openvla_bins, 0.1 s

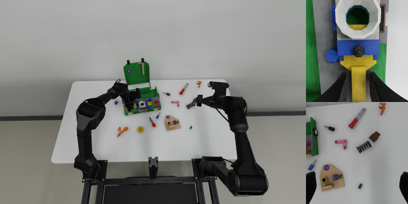R 273 -9 796, -11 -7 99, 99 6 11, 98. L -142 23 1057, 15 47 87, 19 85 -49, 23. Camera 991, 1 -50 -87

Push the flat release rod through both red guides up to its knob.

127 126 134 126 130 113 255 128 127 126 128 128 128 59
